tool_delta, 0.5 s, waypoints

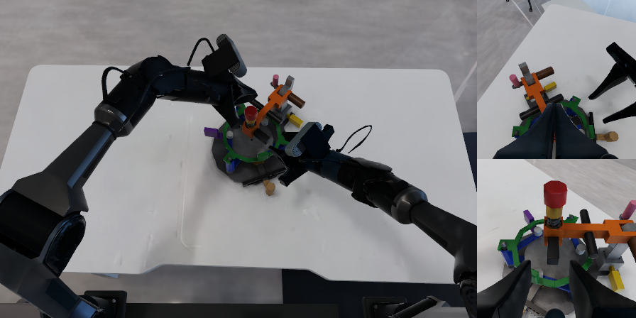R 81 697 337, -63 51 59, 66 -5 75, 34. L 12 601 395, 71 64 28, 37 0 -93, 0. Camera 852, -1 92 40, 100 1 0

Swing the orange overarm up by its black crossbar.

R476552515489531473501 L404581395546504469500
